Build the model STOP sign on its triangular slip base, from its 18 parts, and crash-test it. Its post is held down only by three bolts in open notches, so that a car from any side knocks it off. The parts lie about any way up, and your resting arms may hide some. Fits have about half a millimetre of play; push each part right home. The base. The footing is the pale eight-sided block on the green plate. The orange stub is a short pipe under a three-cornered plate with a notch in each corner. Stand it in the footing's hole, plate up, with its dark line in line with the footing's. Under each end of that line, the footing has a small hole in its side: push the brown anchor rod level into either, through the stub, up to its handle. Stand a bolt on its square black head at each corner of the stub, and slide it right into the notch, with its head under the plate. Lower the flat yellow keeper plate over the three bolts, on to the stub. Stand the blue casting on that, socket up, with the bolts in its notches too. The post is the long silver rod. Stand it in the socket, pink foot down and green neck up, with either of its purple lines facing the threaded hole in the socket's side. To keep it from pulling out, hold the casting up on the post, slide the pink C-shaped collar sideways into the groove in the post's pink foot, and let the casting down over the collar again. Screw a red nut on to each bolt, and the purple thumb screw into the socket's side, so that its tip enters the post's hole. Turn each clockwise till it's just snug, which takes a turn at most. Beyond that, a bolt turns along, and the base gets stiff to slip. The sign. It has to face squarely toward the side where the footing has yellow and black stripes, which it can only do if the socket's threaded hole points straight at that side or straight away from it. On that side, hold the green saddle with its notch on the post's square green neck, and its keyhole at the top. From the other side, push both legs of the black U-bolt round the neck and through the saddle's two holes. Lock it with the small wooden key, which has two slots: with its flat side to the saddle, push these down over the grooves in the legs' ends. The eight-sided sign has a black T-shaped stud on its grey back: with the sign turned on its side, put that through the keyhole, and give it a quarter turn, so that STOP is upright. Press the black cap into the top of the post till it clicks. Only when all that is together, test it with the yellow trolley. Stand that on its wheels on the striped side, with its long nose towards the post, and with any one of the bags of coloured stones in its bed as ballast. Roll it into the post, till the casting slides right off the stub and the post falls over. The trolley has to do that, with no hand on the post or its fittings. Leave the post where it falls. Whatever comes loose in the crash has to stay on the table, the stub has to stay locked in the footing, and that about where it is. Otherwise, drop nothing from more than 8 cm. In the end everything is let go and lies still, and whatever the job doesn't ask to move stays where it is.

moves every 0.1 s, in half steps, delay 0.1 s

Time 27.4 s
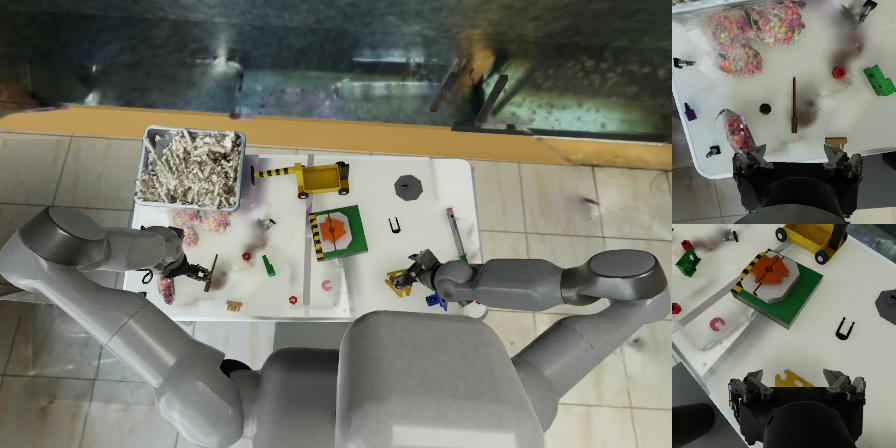C572 R553823321470591529570500572090e634687281 L397816310499600496599500484088e393657288

hold
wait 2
L500534500500500500481
L500566500500500500481
L497582495498500501466e482580509
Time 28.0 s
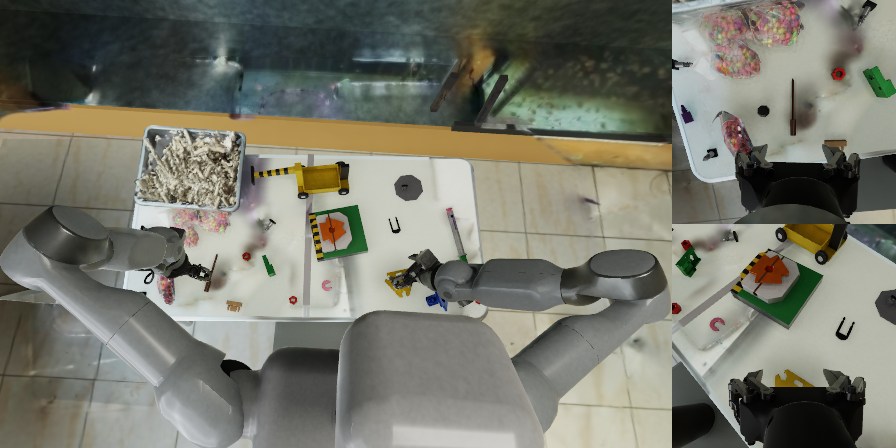C572 R553823321470591529570500572090e634687281 L397820310500600496599500484079e393661289

L495582498501500502477e484582504
L496582502501500502467
L496580502500500500478
L496568502500500500484
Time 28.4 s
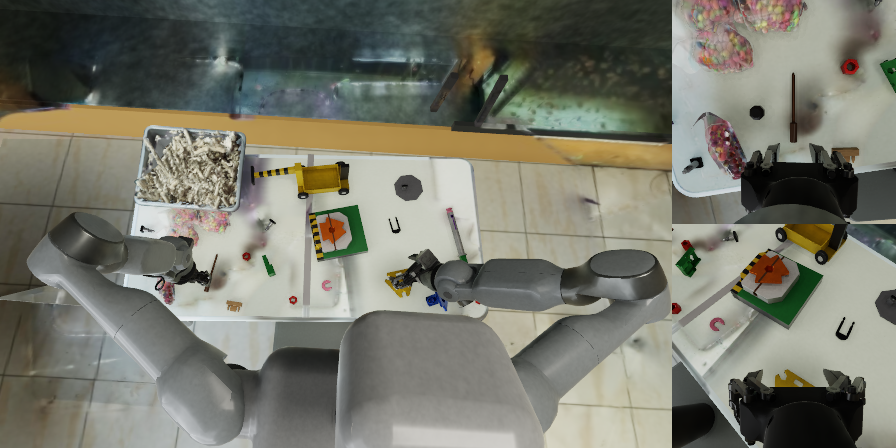C572 R553823321470591529570500572090e634687281 L397836309499600496599500484041e392676292

L493558499499500503494
L496538502
L499524503
L499512503
